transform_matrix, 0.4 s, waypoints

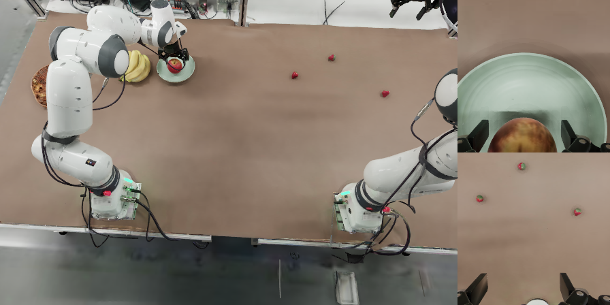R 524 -537 478, -12 3 -99, -4 -100 -2, 84. L 651 341 32, 0 0 -100, 0 -100 0, 84. Camera -263 25 1120, 37 1 -93, 6 -100 1
right matrix: 0.993 -0.038 -0.115 0.524 -0.035 -0.999 0.028 -0.537 -0.116 -0.024 -0.993 0.478; gripper: 0.084
left matrix: 1.000 0.005 0.004 0.651 0.005 -1.000 0.002 0.341 0.004 -0.002 -1.000 0.032; gripper: 0.084

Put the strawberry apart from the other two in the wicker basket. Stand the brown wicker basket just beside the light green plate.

right gripper: 0.085
left matrix: 0.995 0.095 0.026 0.620 0.096 -0.994 -0.058 0.397 0.020 0.061 -0.998 0.127; gripper: 0.045
